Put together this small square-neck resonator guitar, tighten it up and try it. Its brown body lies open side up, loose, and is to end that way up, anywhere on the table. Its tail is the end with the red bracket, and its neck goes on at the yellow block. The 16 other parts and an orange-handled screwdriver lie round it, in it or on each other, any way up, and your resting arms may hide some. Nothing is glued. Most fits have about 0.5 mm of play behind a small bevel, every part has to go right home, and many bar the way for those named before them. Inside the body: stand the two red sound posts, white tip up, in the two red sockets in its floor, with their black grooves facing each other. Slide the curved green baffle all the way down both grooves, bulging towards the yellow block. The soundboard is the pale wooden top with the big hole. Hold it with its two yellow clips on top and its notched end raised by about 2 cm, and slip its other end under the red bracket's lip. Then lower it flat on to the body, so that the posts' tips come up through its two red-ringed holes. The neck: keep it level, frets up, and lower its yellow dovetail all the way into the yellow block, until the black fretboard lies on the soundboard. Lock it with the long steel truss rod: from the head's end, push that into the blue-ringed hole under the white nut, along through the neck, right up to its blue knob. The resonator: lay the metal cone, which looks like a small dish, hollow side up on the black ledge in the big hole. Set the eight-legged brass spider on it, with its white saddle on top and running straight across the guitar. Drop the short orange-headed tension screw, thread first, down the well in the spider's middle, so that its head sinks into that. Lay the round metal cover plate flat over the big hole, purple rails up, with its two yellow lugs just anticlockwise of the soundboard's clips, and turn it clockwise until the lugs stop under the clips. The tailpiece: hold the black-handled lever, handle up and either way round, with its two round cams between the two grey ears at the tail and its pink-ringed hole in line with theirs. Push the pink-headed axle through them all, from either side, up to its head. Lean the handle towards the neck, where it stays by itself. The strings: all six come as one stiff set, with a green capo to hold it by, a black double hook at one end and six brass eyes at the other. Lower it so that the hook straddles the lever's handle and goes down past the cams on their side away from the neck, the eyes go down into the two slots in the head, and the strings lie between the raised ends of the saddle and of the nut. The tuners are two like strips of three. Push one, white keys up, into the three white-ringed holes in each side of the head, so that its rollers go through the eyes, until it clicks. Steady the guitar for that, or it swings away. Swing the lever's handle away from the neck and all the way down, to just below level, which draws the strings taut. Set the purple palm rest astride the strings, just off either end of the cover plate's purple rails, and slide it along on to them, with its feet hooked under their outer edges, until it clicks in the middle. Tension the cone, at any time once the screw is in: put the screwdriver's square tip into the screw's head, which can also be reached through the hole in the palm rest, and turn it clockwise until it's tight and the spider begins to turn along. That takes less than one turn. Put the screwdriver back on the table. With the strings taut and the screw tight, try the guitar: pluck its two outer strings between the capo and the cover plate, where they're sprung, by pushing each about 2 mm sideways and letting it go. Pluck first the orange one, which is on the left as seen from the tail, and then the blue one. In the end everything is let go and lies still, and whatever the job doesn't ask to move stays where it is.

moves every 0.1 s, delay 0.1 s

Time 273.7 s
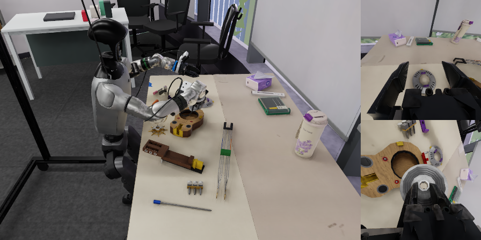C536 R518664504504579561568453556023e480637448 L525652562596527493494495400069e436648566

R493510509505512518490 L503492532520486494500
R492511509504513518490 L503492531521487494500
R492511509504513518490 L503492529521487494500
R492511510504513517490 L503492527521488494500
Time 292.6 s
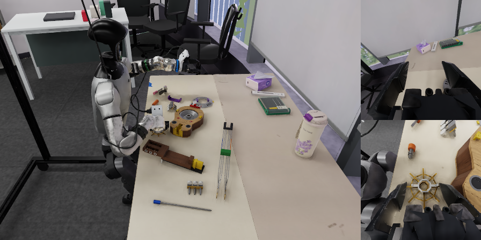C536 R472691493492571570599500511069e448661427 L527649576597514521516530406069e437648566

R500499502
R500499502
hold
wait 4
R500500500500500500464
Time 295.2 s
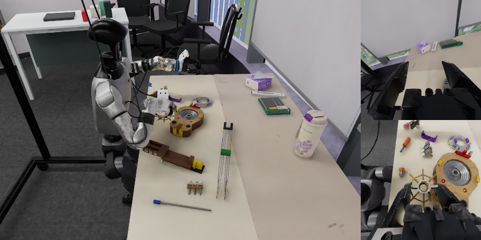C536 R483673499504570571600499495048e463658437 L527649576597514521516530406069e437648566

R538494515499516502490
R541497514498518501490
R540499514498518501490
R538500513498517501490
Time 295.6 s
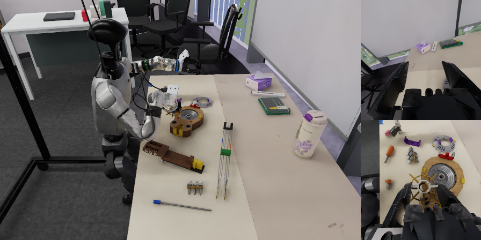C536 R495671506516571569597500477048e468657446 L527649576597514521516530406069e437648566

R526501507499511501490
R522504504499509500490
R519505504500508499490
R520504506501508499490
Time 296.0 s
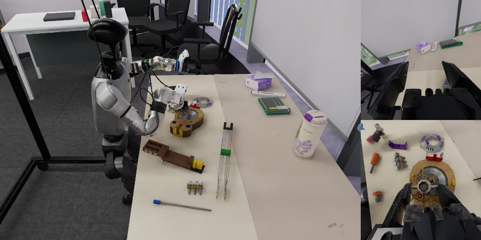C536 R502673509522572565594502466048e470656452 L527649576597514521516530406069e437648566

R517503505501507499490
R515502503500506499490
R512501503500504498490
R511501503500504498490
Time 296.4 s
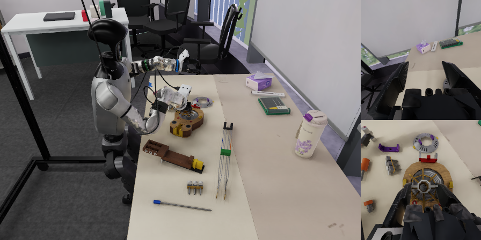C536 R506675510527572564592502460048e470657455 L527649576597514521516530406069e437648566

R511500504501503498490
R511500504501504499490
R510500502501503499490
R506498502
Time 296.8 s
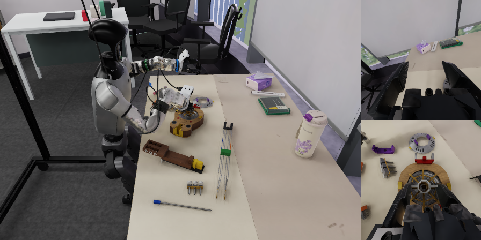C536 R509676511529572563590502456048e470657456 L527649576597514521516530406069e437648566

R505496501
R503496501
R502496501
R502496502
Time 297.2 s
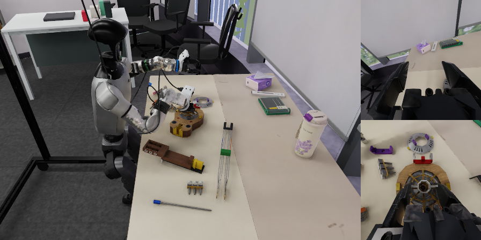C536 R510676511530572563590502456048e470657457 L527649576597514521516530406069e437648566

R502496501
R501497501
hold
hold
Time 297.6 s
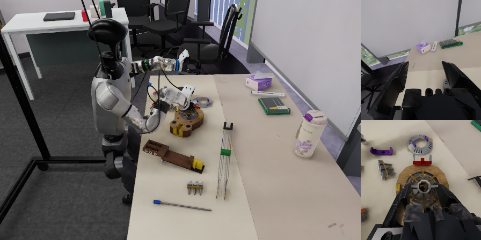C536 R510676512530571563590501456048e470657457 L527649576597514521516530406069e437648566

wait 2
R500503500498500501490
R500507500496500502490
R500510500495500503490
R498511500495500503490
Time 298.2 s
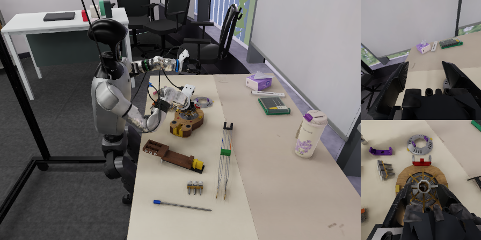C536 R510676512530573562590501456048e470656457 L527649576597514521516530406069e437648566

R499510500496500502490
R499510500
R499508500
R499504500
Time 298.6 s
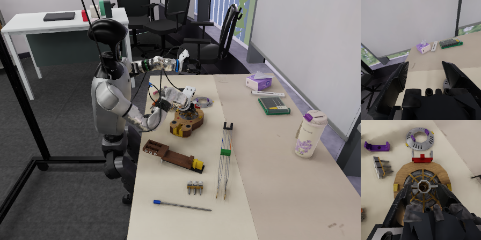C536 R511679512529575559590500456048e470656458 L527649576597514521516530406069e437648566

R498504500
R498504499
R499504499
R498504499
R499503499
